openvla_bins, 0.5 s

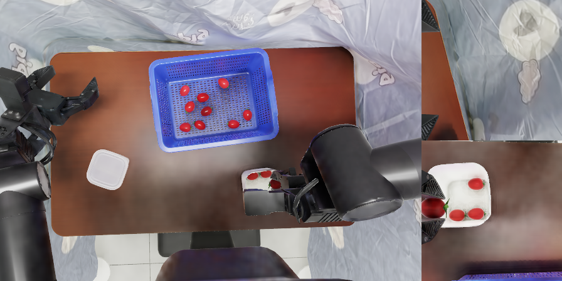R 178 118 649, -5 3 100, -5 -100 2, 27. L -344 -177 619, 17 -76 62, 96 26 5, 103. Camera 788, 3 -2 -100

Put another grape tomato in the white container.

131 141 136 128 129 121 56 128 128 128 128 128 128 255
